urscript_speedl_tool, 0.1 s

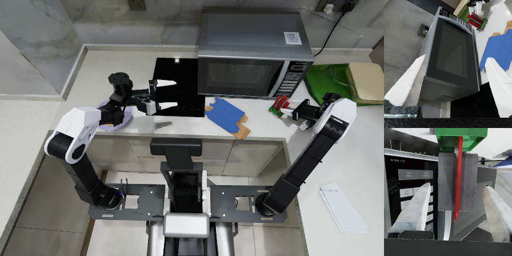R 439 804 570, -60 49 63, -73 -2 -68, 69. L -85 595 480, 97 12 19, -1 88 -47, 77. Camera 888, -2 87 49, 100 2 0

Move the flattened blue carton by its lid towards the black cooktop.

speedl(in_tool([0.000, -0.002, 0.005, 0.02, 0.01, -0.02]), a=5) # right
rq_move(74) # right
speedl(in_tool([0.000, 0.000, 0.000, 0.00, 0.00, 0.00]), a=5) # left
rq_move(60) # left
